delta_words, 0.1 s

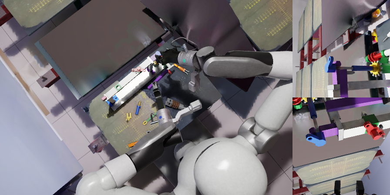R 60 977 251, -56 78 27, -71 -29 -64, 22. L 42 1068 142, -20 44 87, 27 88 -39, 11. Camera 1302, 0 100 8, 100 0 0

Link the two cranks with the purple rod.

R tipaway 0 close 2 L left 3 up 15 away 21 tipaway 7 cw 2 tipleft 6 close 11
